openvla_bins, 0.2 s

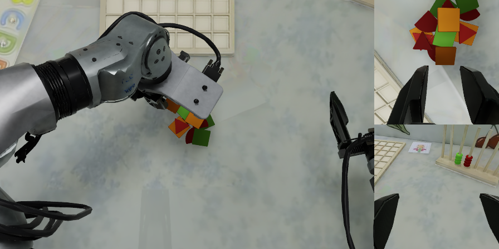R 244 -41 585, -16 -89 43, 99 -16 3, 82. L -27 -45 643, 15 27 95, -53 84 -15, 32. Camera 686, 0 -13 -99

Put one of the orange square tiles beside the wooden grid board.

128 128 128 128 128 128 255 128 128 128 128 128 128 97
